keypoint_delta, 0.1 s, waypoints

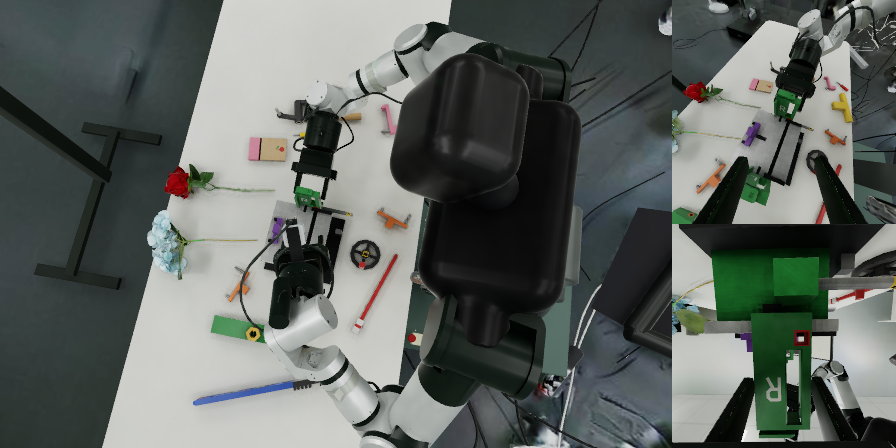R -63 1081 329, -21 26 -94, 98 0 -22, 59. L -70 961 170, -3 69 73, 99 -9 13, 69. Camera 1250, 0 97 22, 100 0 0

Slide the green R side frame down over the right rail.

R500504499539499491460500509 L499500500505500502496501500
